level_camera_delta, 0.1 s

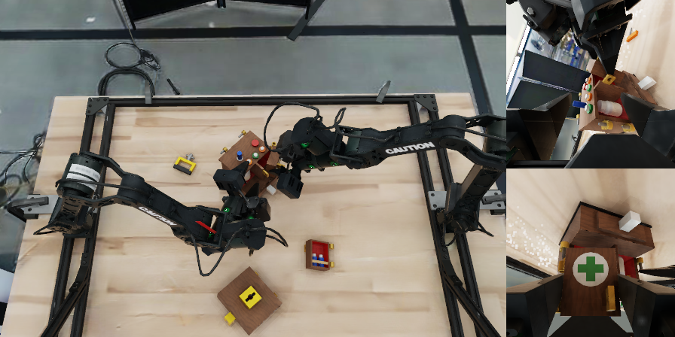R 49 927 444, -67 71 23, -32 0 -95, 53. L -17 909 399, 36 21 91, 30 90 -32, 77. Camera 1022, -1 91 42, 100 1 0

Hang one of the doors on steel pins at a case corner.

R499501499500500500458 L500500500500500500501
